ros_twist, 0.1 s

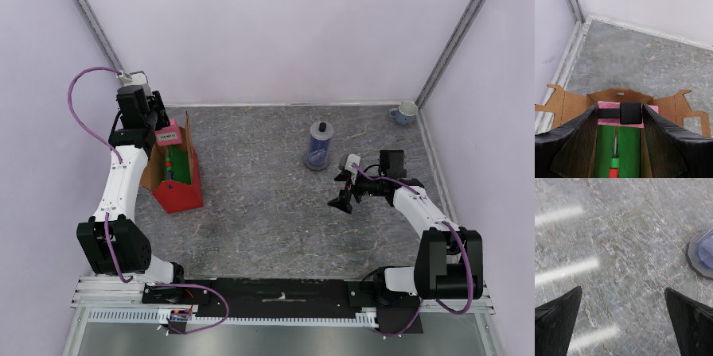R 283 -171 126, 28 86 -43, 95 -32 -1, 86. L 454 368 285, 87 23 -43, 27 -96 2, 44. Camera -153 -5 970, 50 4 -87, 2 -100 -4

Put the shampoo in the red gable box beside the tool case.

right_twist: {linear: {x: 0.000, y: 0.000, z: 0.000}, angular: {x: 0.00, y: 0.00, z: 0.00}}
right_gripper: {position: 0.086}
left_twist: {linear: {x: 0.005, y: -0.001, z: -0.022}, angular: {x: -0.03, y: 0.00, z: 0.00}}
left_gripper: {position: 0.019}
